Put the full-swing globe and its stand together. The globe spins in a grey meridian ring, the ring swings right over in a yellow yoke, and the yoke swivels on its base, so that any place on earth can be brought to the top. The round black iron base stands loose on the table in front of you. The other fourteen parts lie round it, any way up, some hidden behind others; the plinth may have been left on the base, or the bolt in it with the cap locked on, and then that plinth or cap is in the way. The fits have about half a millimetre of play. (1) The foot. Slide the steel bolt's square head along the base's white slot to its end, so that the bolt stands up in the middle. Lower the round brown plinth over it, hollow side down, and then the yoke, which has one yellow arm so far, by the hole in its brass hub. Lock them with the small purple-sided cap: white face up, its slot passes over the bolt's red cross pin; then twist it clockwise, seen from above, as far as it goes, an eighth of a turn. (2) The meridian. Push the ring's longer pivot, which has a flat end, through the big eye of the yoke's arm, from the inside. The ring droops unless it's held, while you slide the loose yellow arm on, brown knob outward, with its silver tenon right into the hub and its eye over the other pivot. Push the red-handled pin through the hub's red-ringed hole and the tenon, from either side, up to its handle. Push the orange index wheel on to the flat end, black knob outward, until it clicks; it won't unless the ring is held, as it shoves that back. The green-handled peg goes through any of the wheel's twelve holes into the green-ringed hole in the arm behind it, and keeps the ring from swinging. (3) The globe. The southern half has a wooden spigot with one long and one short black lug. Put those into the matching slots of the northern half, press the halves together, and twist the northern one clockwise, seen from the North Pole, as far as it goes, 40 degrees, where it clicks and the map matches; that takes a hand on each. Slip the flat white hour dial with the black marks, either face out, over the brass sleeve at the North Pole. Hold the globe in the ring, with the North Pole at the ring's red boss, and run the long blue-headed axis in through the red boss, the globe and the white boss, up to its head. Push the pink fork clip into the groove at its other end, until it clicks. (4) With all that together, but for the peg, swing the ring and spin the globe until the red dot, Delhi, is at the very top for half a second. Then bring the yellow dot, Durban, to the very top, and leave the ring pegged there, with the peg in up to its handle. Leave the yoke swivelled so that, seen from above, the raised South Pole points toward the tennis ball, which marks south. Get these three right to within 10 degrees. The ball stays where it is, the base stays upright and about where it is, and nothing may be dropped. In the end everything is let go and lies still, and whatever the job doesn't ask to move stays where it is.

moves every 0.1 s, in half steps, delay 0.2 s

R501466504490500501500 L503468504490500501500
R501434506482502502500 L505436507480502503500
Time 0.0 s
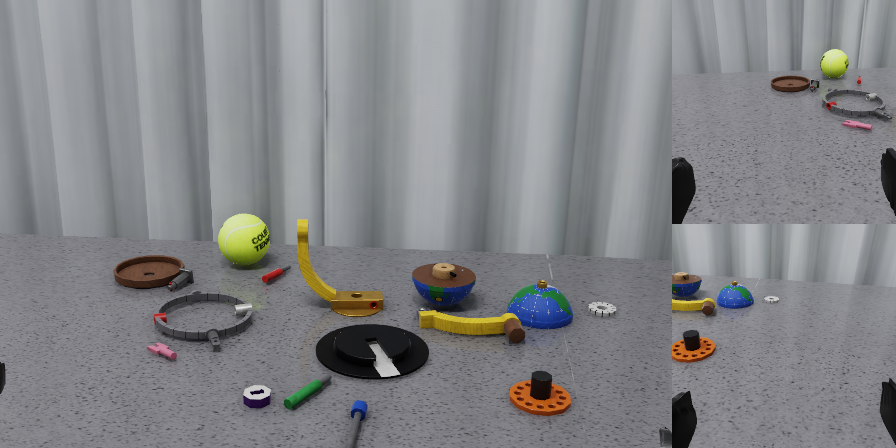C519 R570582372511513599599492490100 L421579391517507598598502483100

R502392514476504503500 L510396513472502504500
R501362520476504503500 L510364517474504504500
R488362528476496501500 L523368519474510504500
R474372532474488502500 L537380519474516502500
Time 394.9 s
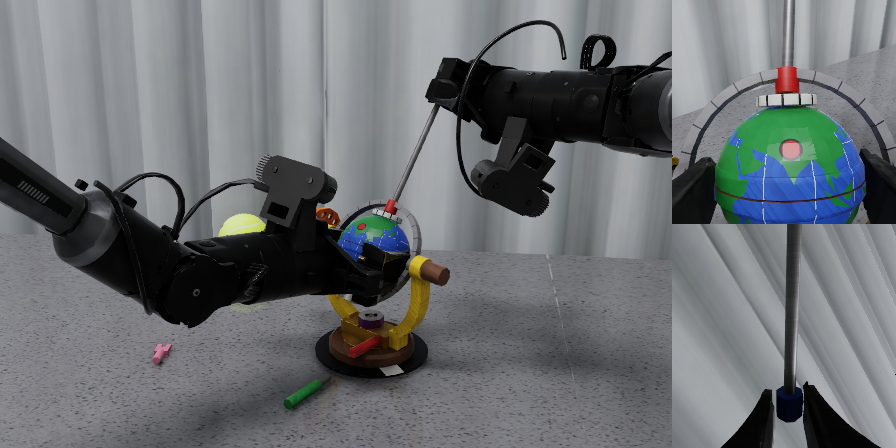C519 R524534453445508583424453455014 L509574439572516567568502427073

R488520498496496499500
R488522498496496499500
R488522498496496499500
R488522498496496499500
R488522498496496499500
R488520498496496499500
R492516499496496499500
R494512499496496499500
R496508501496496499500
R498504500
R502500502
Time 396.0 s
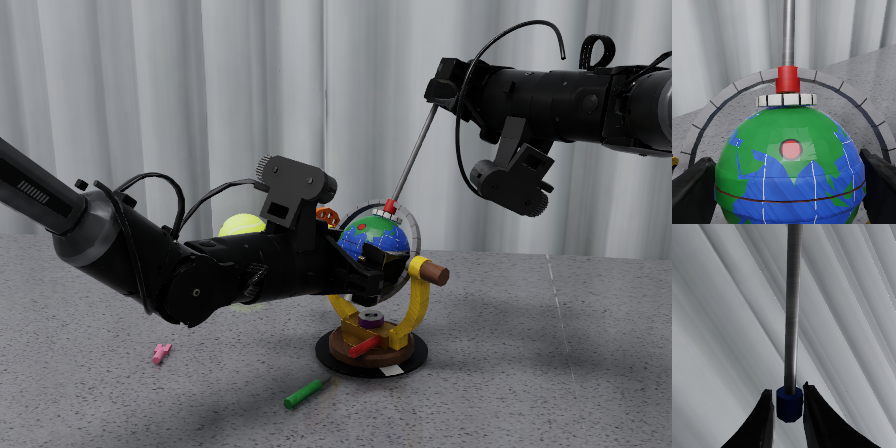C519 R524534453445508583424453454014 L509574439572516567568502427073

R506496503
R506498503
R507498505
R507498505
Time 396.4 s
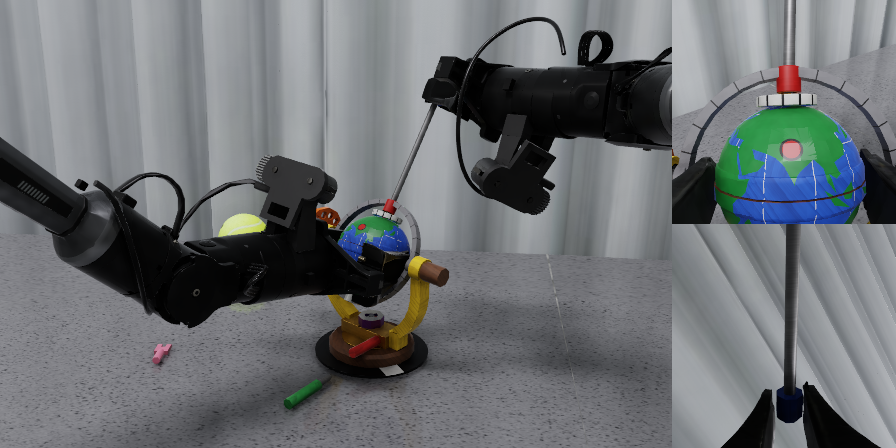C519 R523534453443510582424454453014 L509574439572516567568502427073

R507498505
R507498507
R507498507
R507498505
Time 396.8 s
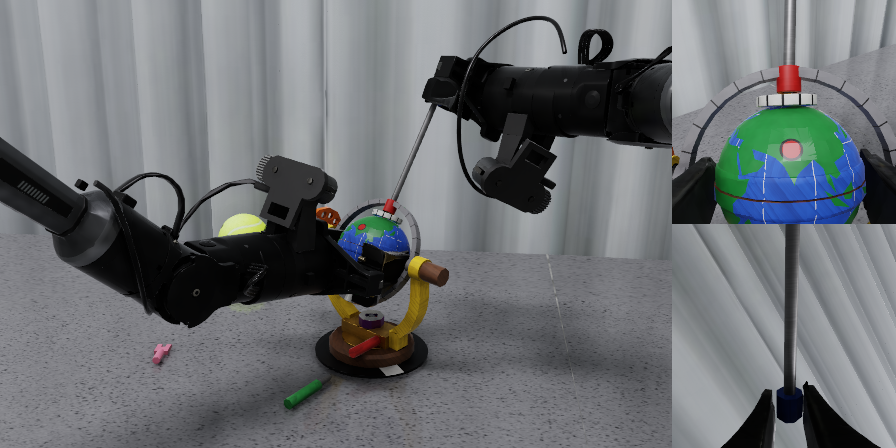C519 R523534452443510582425454453014 L509574439572516567568502427073

R507498505
R507498505
R505498503
R502498502
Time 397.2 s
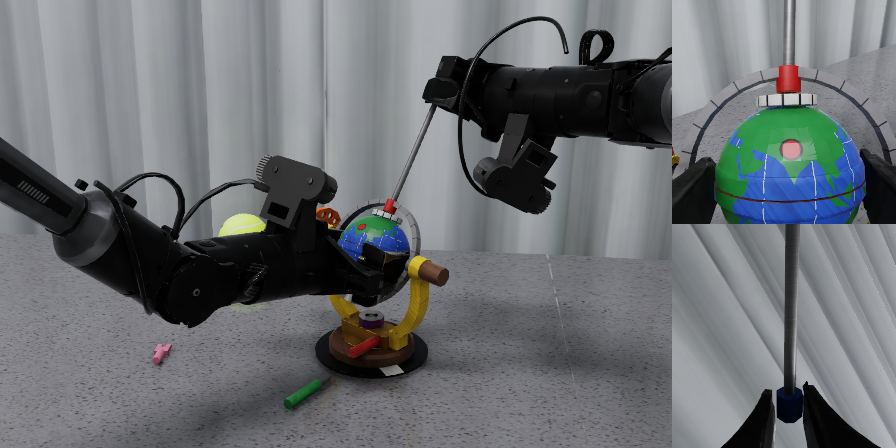C519 R523534453443510581425453453014 L509574439572516567568502427073

R502496502
R502496502
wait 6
R500498502
R500498502498500498500 L498498498502502500500
R501500504496498499500 L497498496
R501500504 L495498497504502501500
L497500496
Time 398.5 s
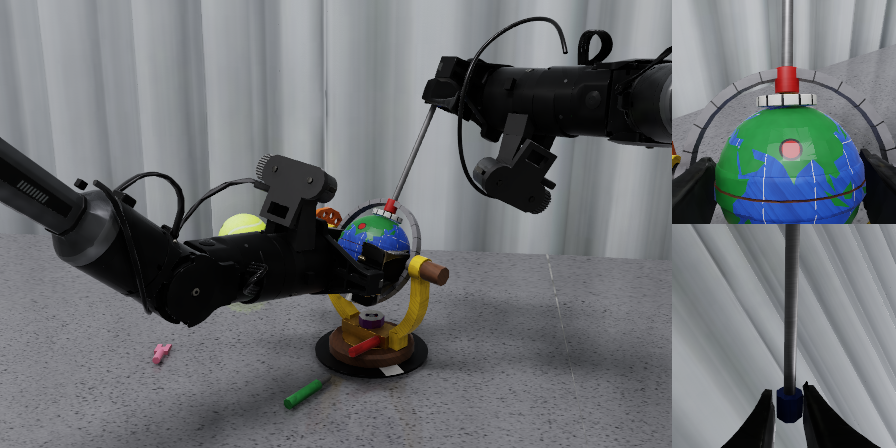C519 R523534453442511581425454453014 L509573439572516567568503426073

L497500496
R502494500
R504490499
R504490501
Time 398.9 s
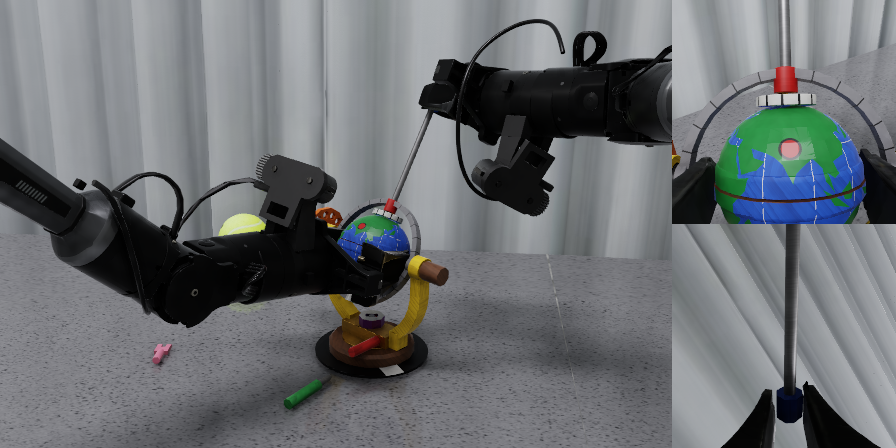C519 R523535454441513580426452453014 L509573439573516567567503426073

R504492501
R504492501
R504494499
R502494500
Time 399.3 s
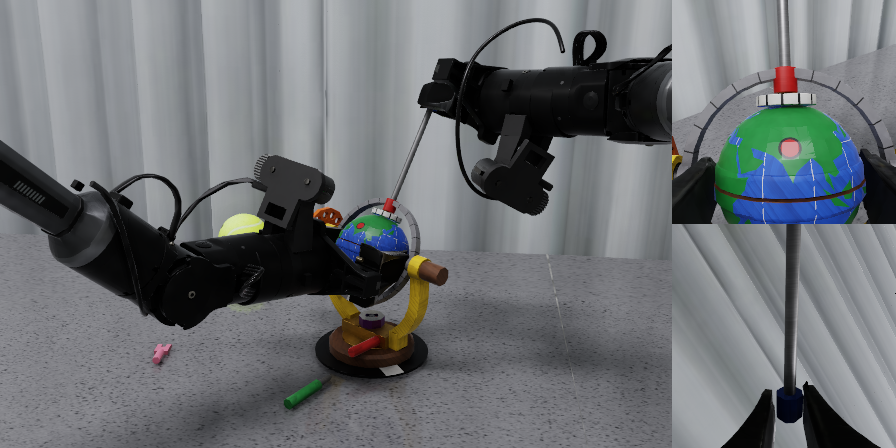C519 R522535453441513580426452453014 L508573439573515567567504426073

R502496500
R502496500
R502496500
R502496500
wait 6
R502500498
R500504498
R499508496
R497512494
R497514494500502500500
R495518493
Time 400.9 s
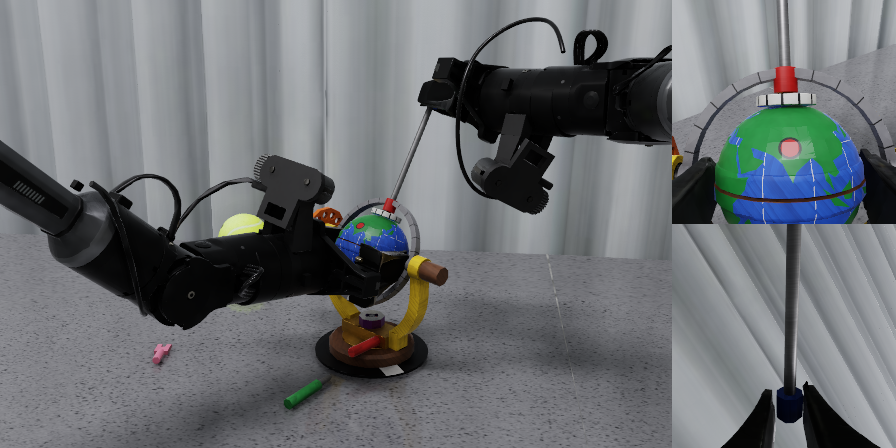C519 R522535453441512580426453452014 L508573439573515567567504426073

R495516495
R493516495
R494516497
R494516497
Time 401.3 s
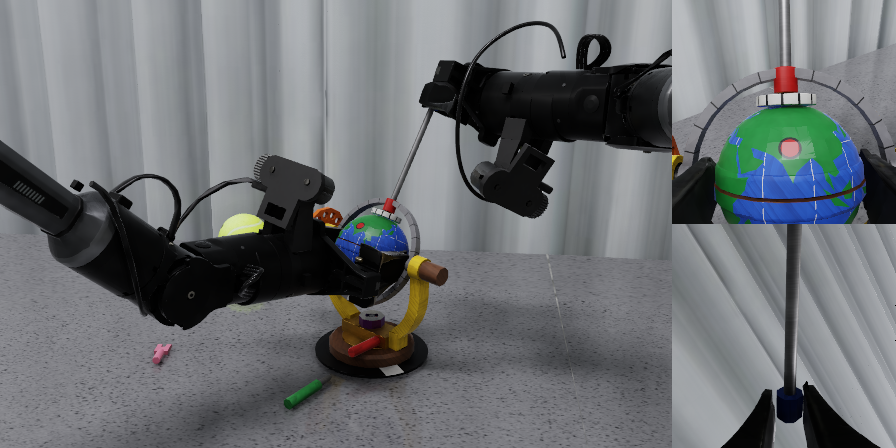C519 R523535453442510581426453452014 L508573439573515567567504426073

R494514497
R494516497
R494512497
R496508499
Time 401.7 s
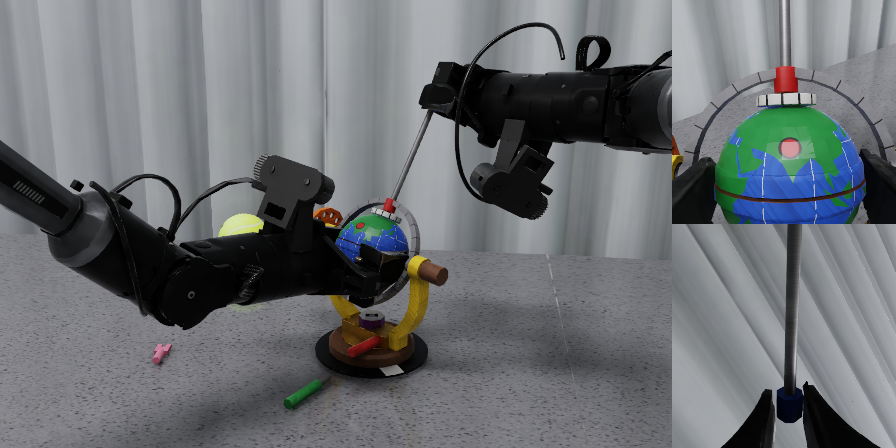C519 R522535453442511581426453453014 L508573439573515567567504426073

R498504498
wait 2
R498506498
R495510497502500500500
R493512495
R495510495502500498500
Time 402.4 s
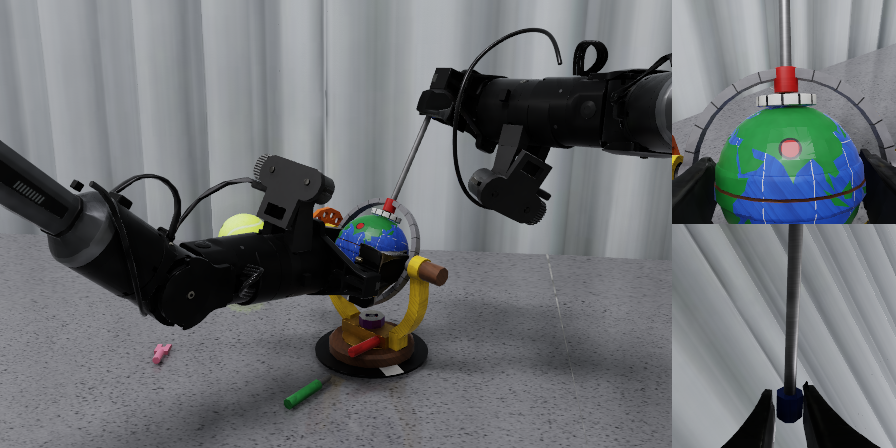C519 R522537452442512580425453453014 L508573439573515567567504426073

R498506498
hold
hold
hold
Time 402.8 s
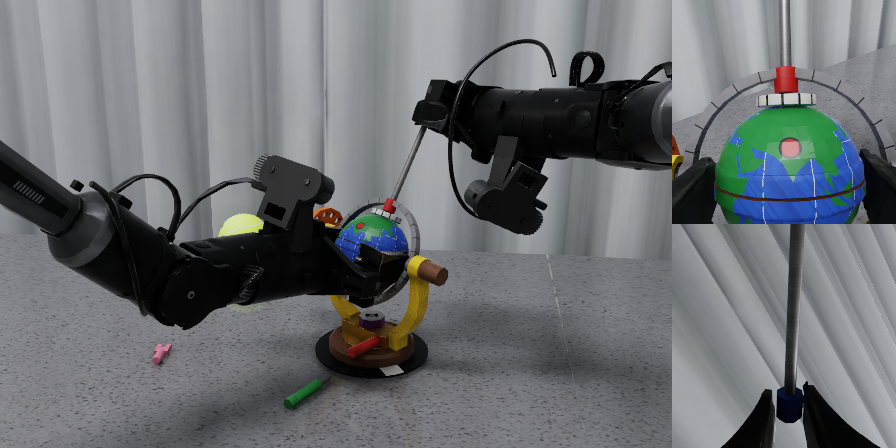C519 R521539451442512580425454452014 L508573439573515567567504426073

hold
R500502500
R498506498
R497508496
R497508496
R497508496
R495510497
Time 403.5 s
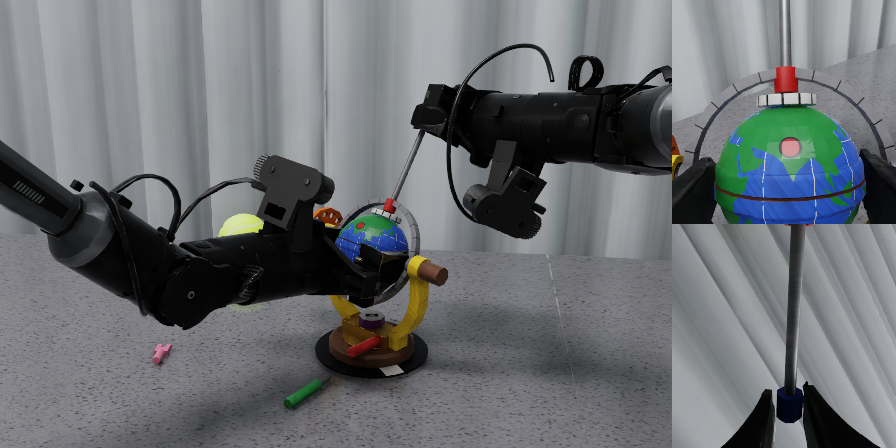C519 R520540451442512580425454452014 L508573439573515567567504426073

R496512499
R498512500
R498512500
R496510501
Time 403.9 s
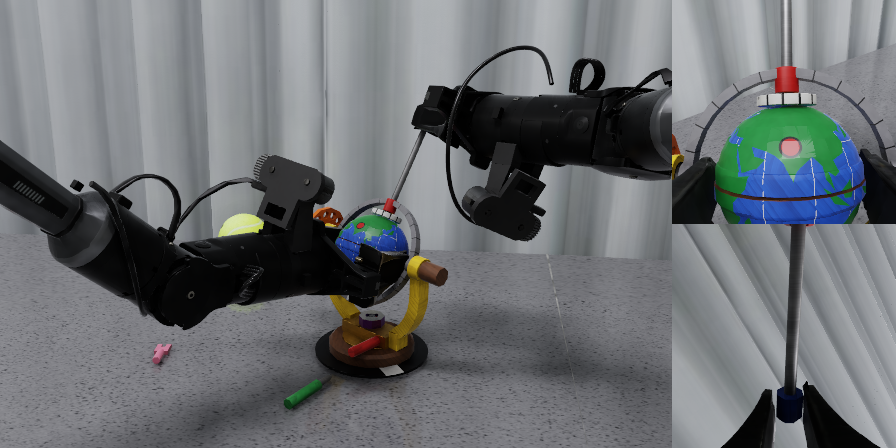C519 R521540451443511581424455453014 L508573439573515567567504426073

R496510501
R496512501
R498510500
R498510500
R498508500
R498506500
R498506500
R498506500
R498504500
R498504500
R498504500
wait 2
R496508499
R495512497
R495512497
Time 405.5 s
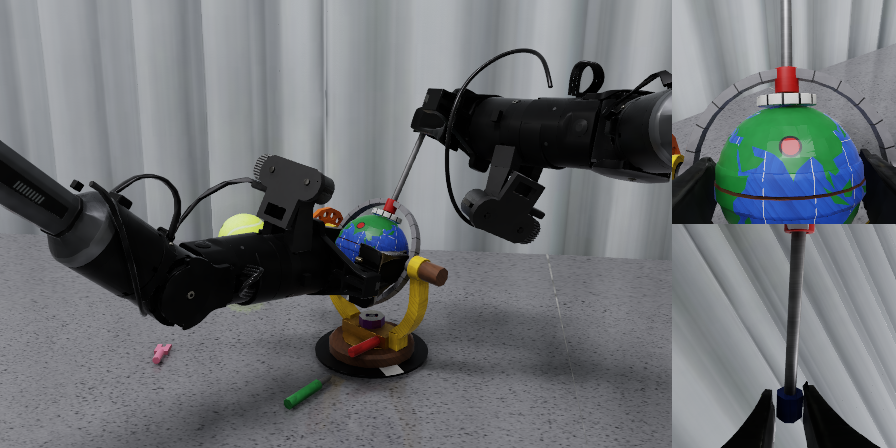C519 R520541451443512581424455453014 L508573439573515567567504426073

R498506498
R500500498
R502498498
R502494500
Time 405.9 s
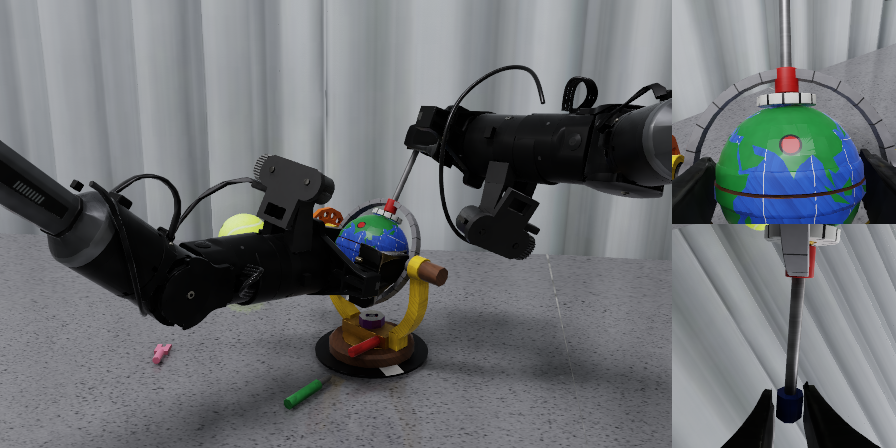C519 R519545450442514580424454453014 L508573439573515567567504426073

R504490501
R504488501
R504488501
R504488501
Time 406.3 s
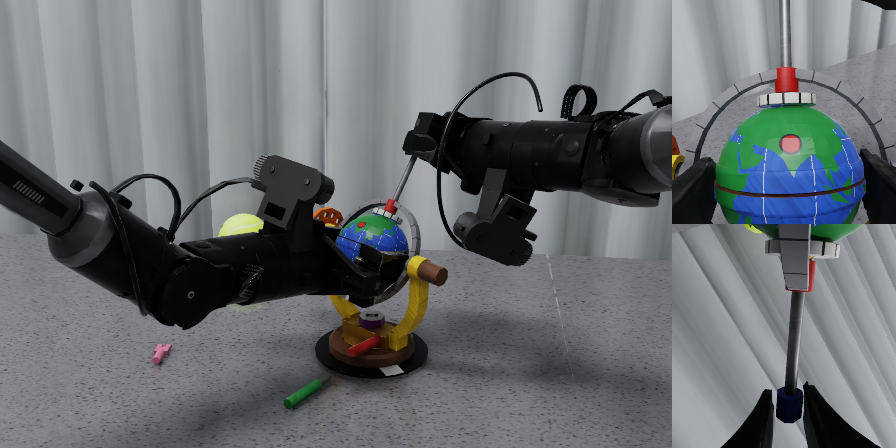C519 R518546449442513580425454453014 L508573439573515567567504426073

R504488501
R504488501
R504490501
R504490501
R504490499
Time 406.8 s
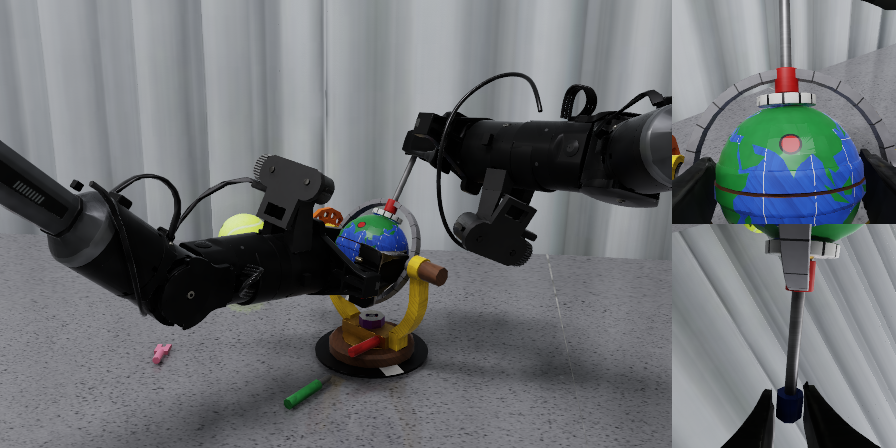C519 R518546449442513580424454453014 L508573439573515567567504426073

R504492499
R504492501
R504492501
R502494500
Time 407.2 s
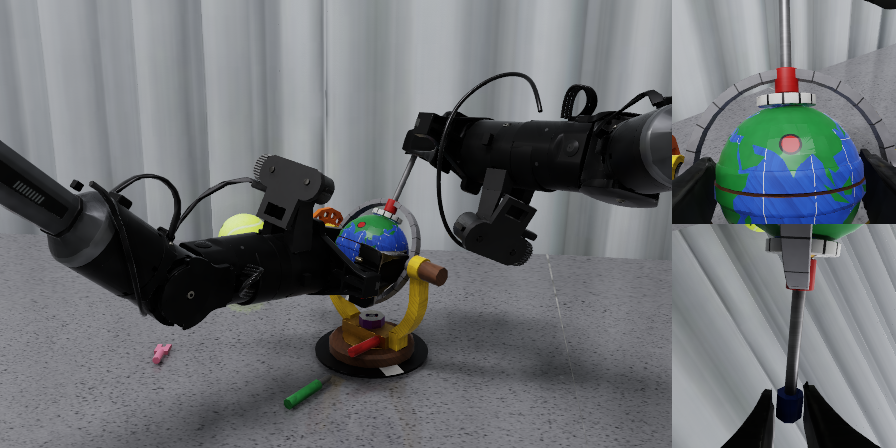C519 R518546449442513580424455453014 L508573439573515567567504426073

R502494500
R502494500
R502494500
R502494500
R502496500
R502496500
R500496500
hold
R498502498498500500500
R495508497
R495510497
R493514495498500502500
R491520493
R491520493
R491518493
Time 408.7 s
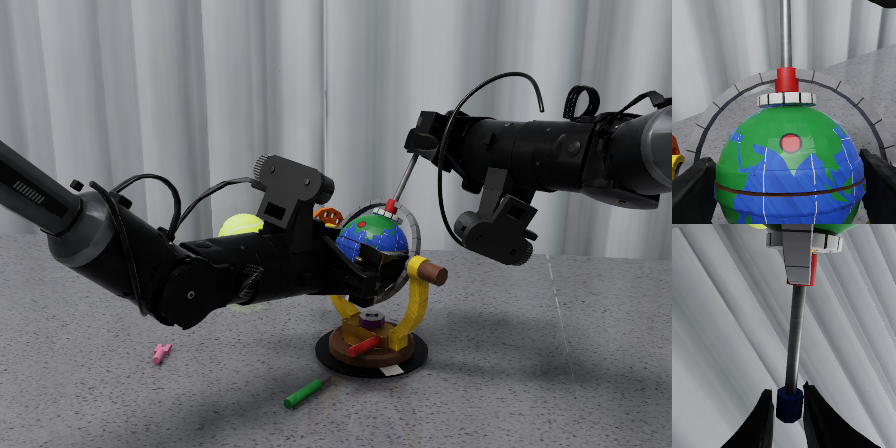C519 R519546450443512581425454453014 L508573439573515567567504426073

R491518491
R489518491496496499500
R489518491496496499500
R489518491496496499500
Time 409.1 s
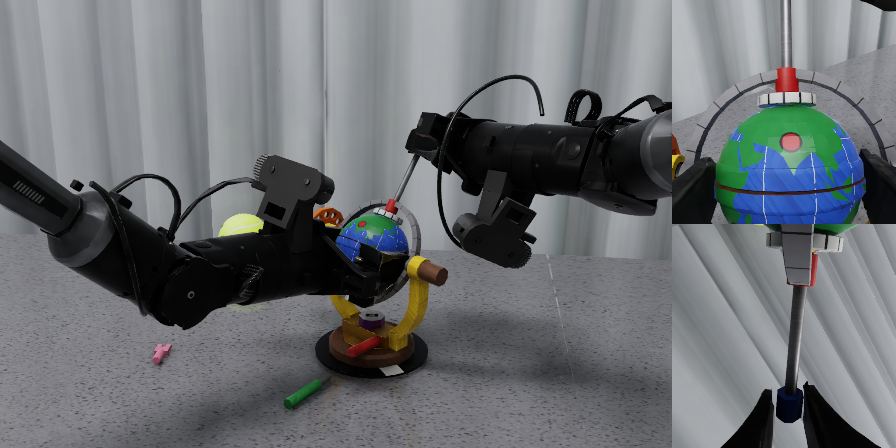C519 R519546450443511582425453454014 L508573439573515567567504426073

R489516491
R489514493
R491510495
R494506497
R494504497
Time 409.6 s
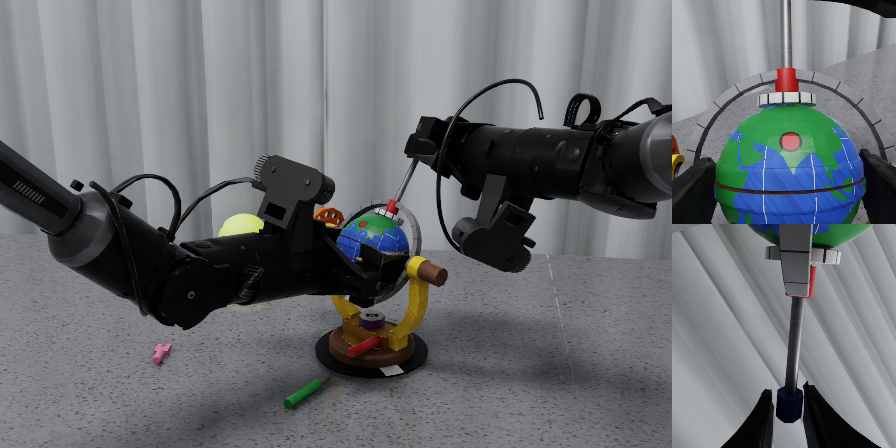C519 R519547449443512581425452454014 L508573438573515567567505426073

R496504499
hold
hold
hold
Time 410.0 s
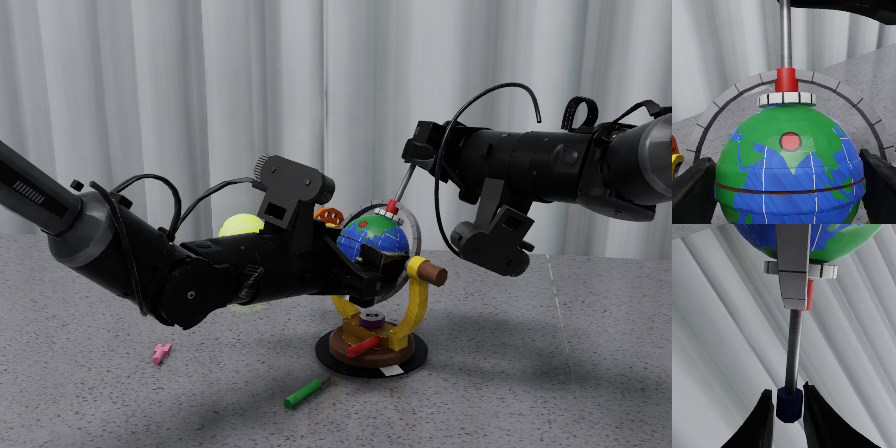C519 R518548449442513581425453454014 L508573438573515567567505426073

hold
R498502498
R496506499
R495510497
R495512497
R495512497
R493514495498500502500
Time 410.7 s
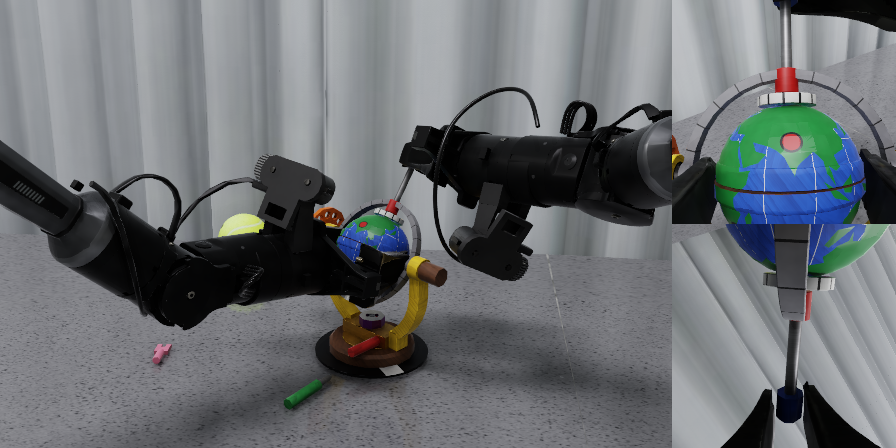C519 R518549448442513580425453453014 L508573438573515567567504426073

R493518495
R493522493
R493520495
R493520495
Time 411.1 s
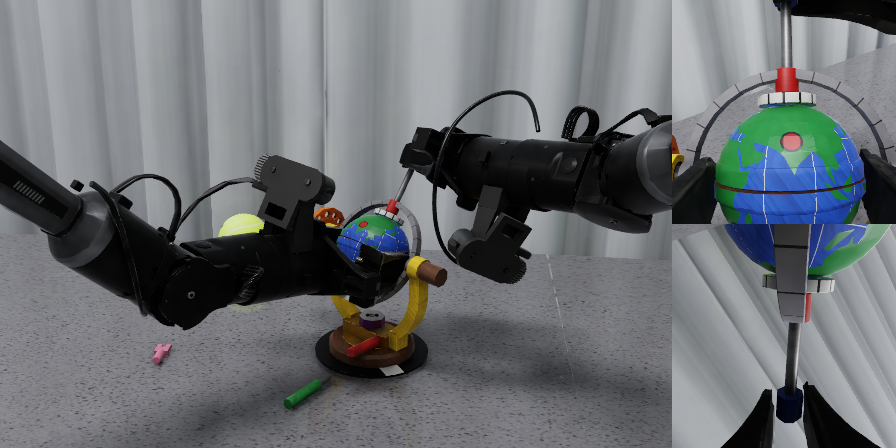C519 R518549448442511581426452454014 L508573438573515567567505426073

R493520495
R493520495
R495520495
R495518497
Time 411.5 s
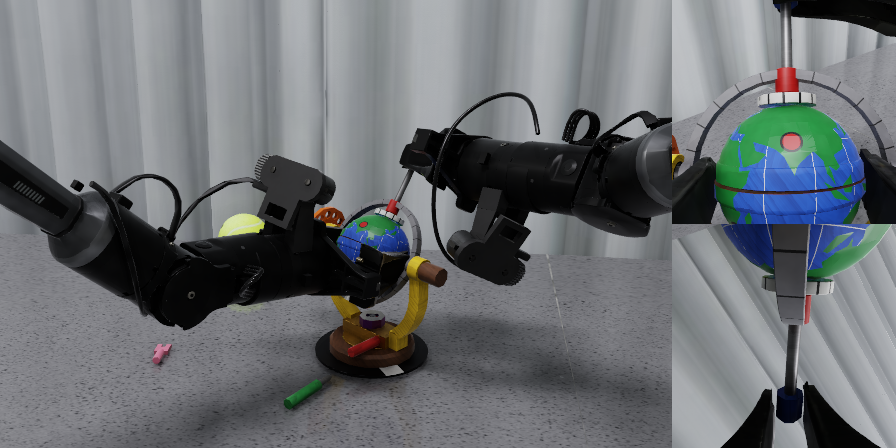C519 R518549448442511581426452454014 L508573438573515566567505426073

R498508498
hold
R503498504
R503498504
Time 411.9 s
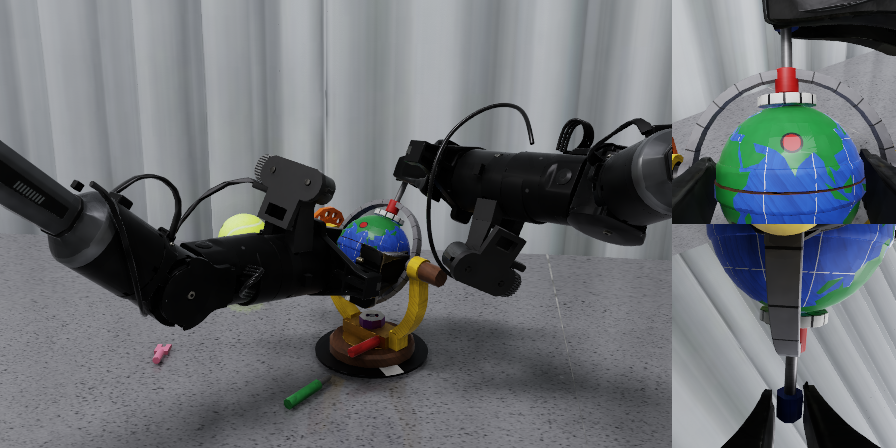C519 R516552447441513580426451454014 L508573438573515566567504426073

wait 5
R500502500
R500506498
R498508498
R497512496
R495514495
R495516493498500502500
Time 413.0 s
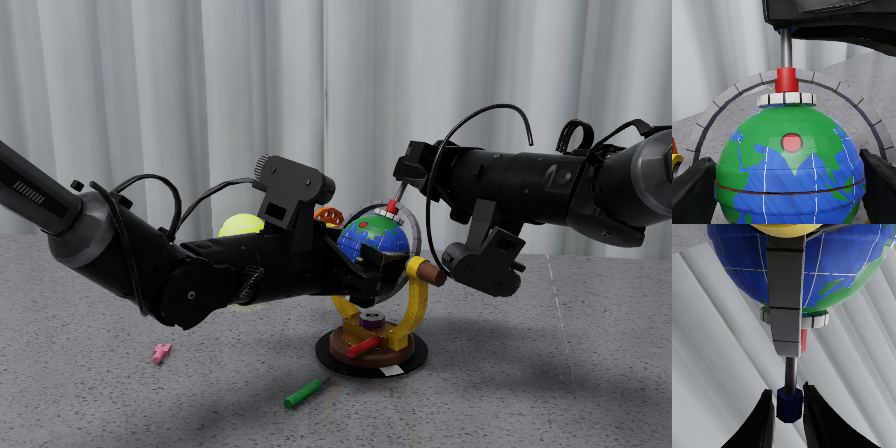C519 R516552447442512580426452454014 L508573438573515566567504426073

R495514495
R497510496
R497510496
R497510496
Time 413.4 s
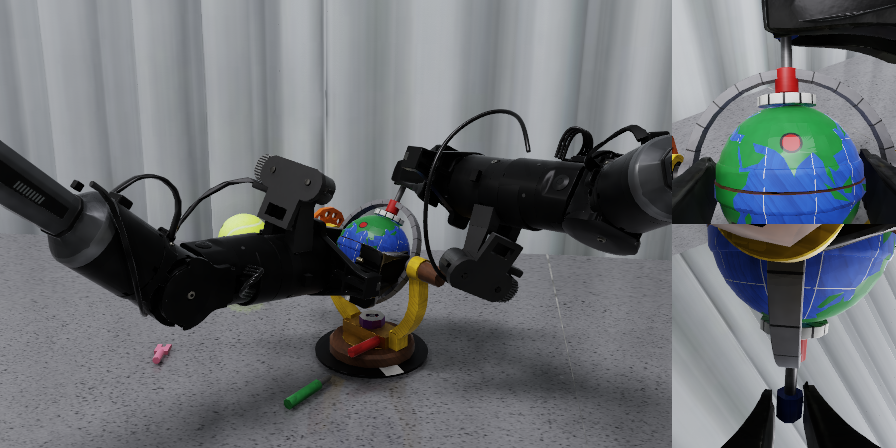C519 R516553446442512581426452454014 L508573438573515566567504426073

R497510496
R497510496
R497508496
R498506498
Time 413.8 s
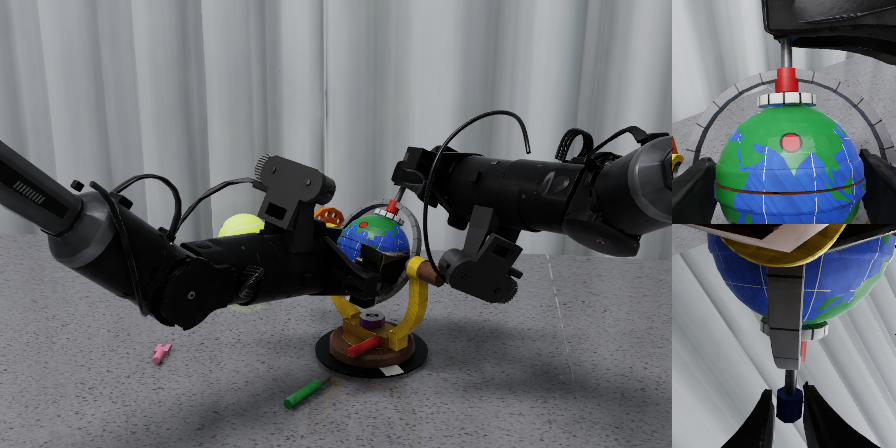C519 R516553446442512581426452454014 L508573438573515566567504426073

R498506498
R498504498
hold
hold
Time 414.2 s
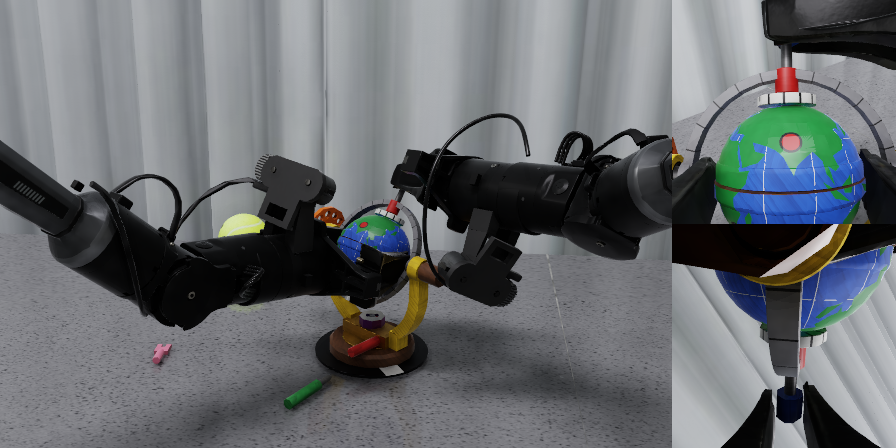C519 R515554446442512580426451454014 L508573438573515566567505426073

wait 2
R500502498
R498506498
R495510497
R495512495
R495512497
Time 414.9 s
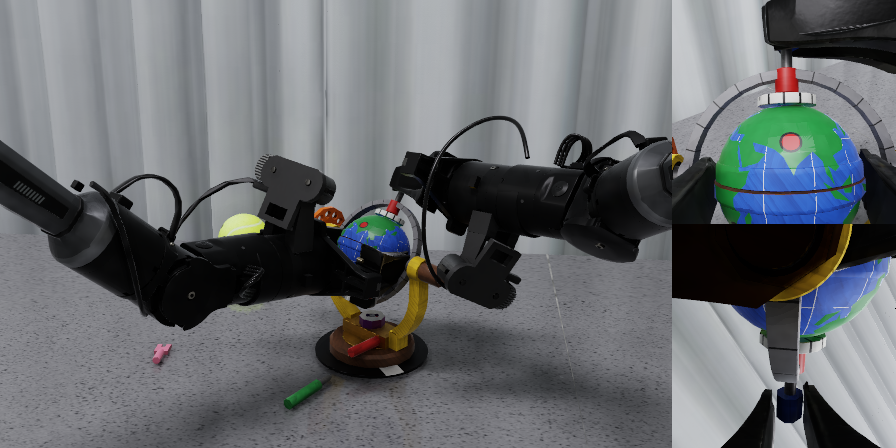C519 R515554446442512580426451454014 L508573438573515566567505426073

R495512497
R495512497
R495510497
R495510497
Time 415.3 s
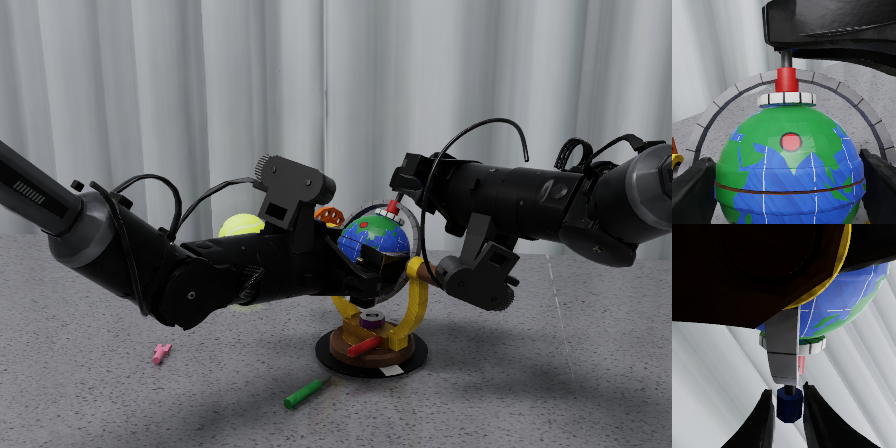C519 R515554446442511581426450454014 L509573438573515566567505426073

R495510497
R498510498
R500506498
hold
hold
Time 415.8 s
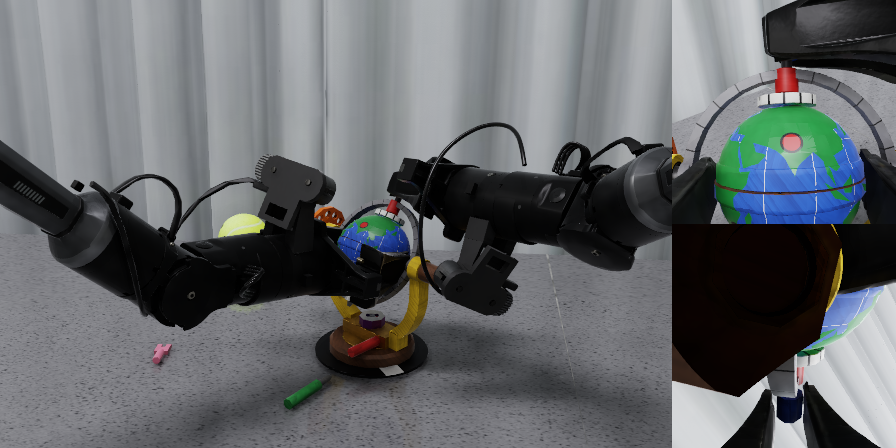C519 R514556445442512580426450454014 L509573438573515566567505426073

R502498502
R502498502
R502498502
R502498502
R502498502
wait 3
R500500500502500500506
R500502500
R498504498
R498508498
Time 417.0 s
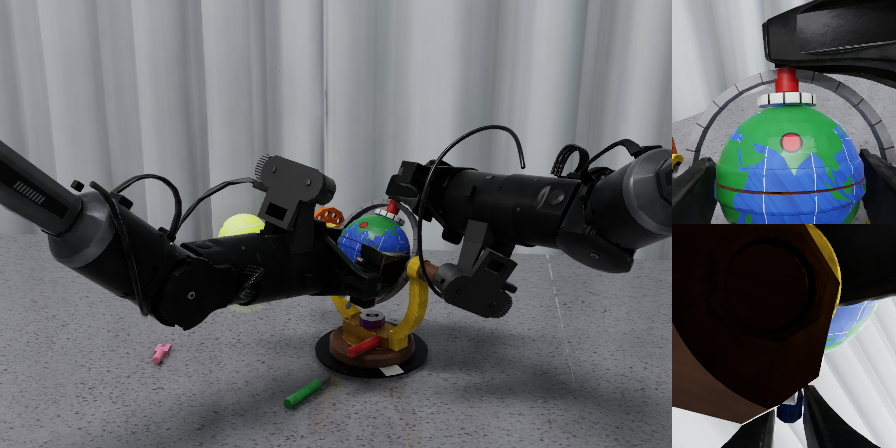C519 R514556445441512580426451453014 L509573438573515566567504426073

R498508498
R498508498
R498508498
R498508498
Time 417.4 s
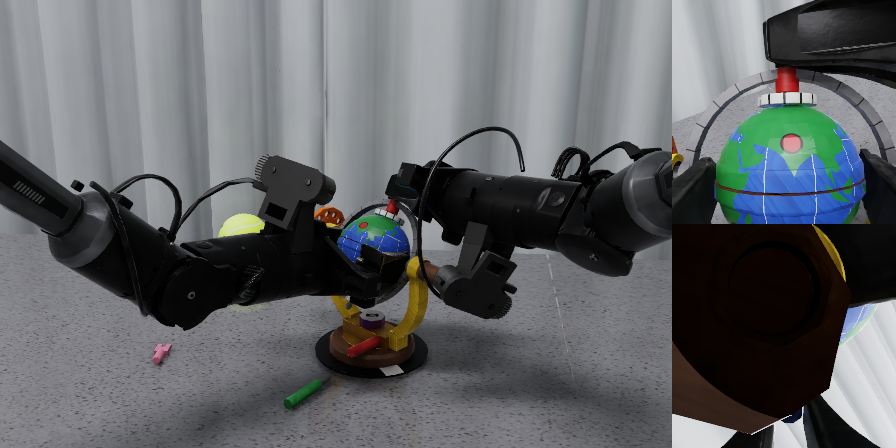C519 R514556445441511580426452453014 L509573438573515566567504426073

R498508498
R498508498
R498508498
R498506498
R498506498
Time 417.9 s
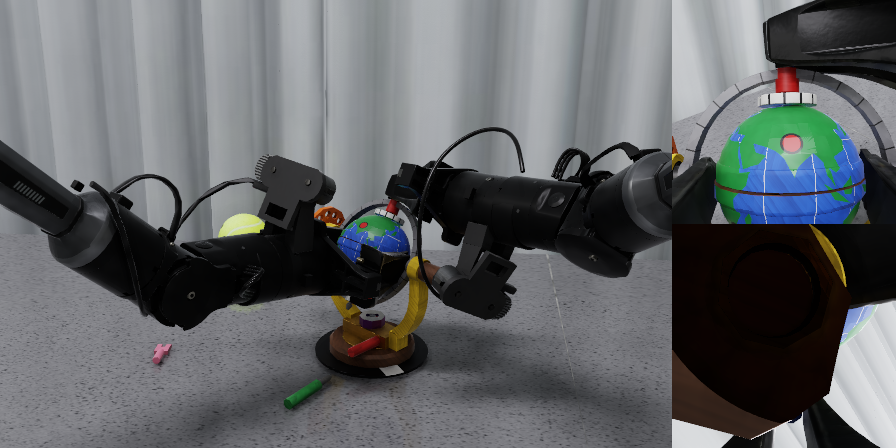C519 R514556445442511580426452453013 L509573438573515566567504426073

R498506498
R498506498
R500504500
hold
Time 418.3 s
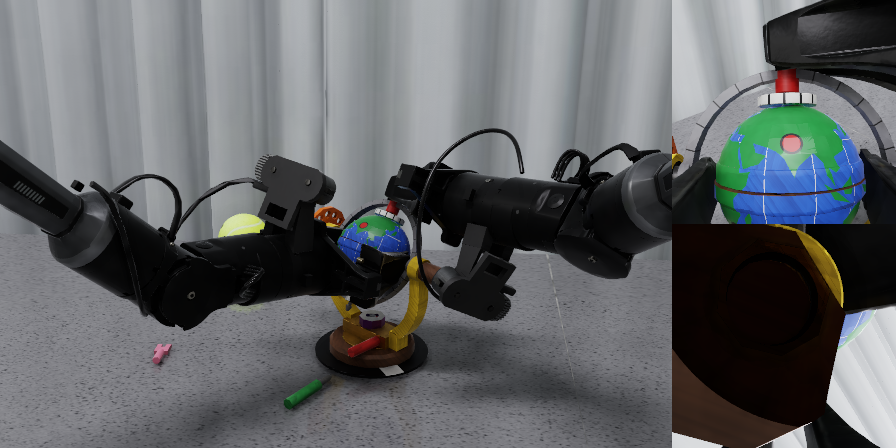C519 R514556444442511580426451453013 L509573438573515566567504426073

hold
L500500500500500500514
hold
L502500500500500500496
L502504500500500502493
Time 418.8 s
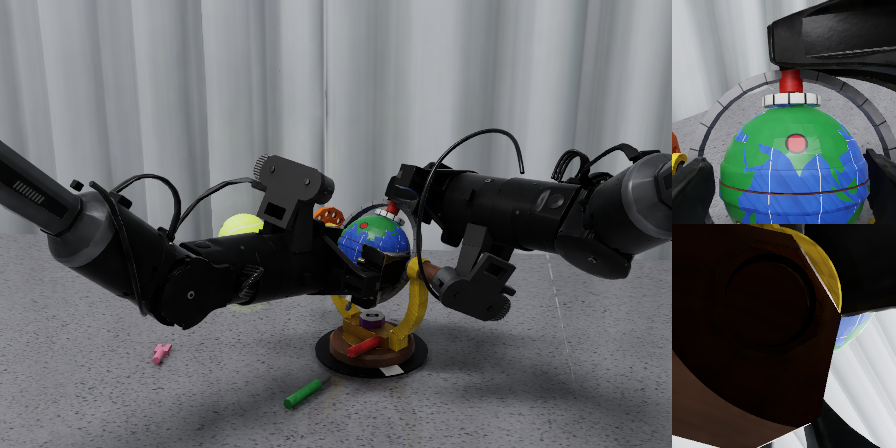C519 R514556444442511580426451453013 L508573438573515567567504426081

hold
L502504498
L502504498
L502504498
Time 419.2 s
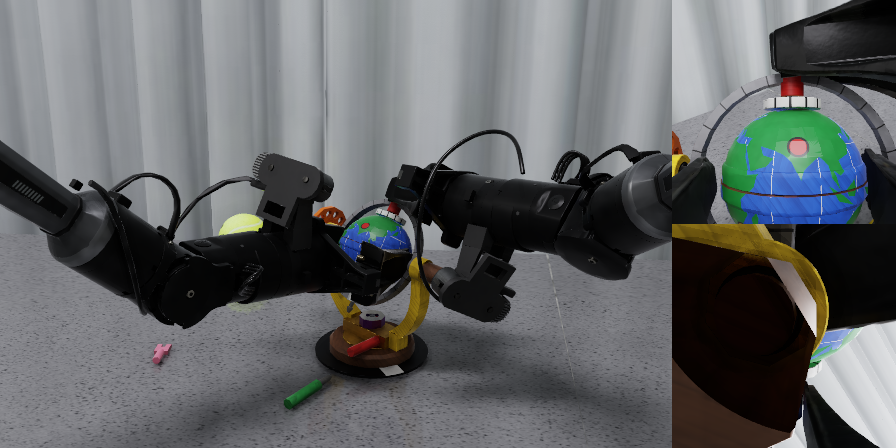C519 R514557444442511580427450454013 L508572438573514567567503426078

L499500496
L497498494
L495496493
L493496491
L490494489
